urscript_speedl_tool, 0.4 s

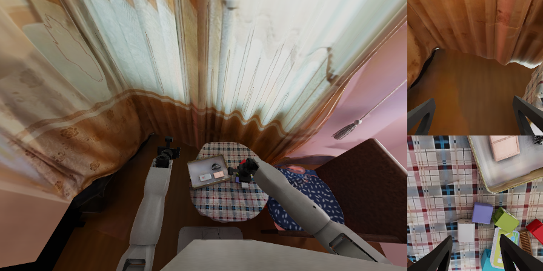R 244 833 284, -10 100 2, 7 -1 100, 55. L -218 731 442, -6 63 77, 99 14 -4, 89. Base. Camera 953, 0 80 60, 100 0 0

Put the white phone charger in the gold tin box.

speedl(in_tool([-0.082, -0.034, 0.023, 0.01, 0.02, 0.06]), a=5) # right
rq_move(98) # right
speedl(in_tool([0.000, 0.000, 0.000, 0.00, 0.00, 0.00]), a=5) # left
rq_move(2) # left
set_base([0.000, 0.000, 0.000])
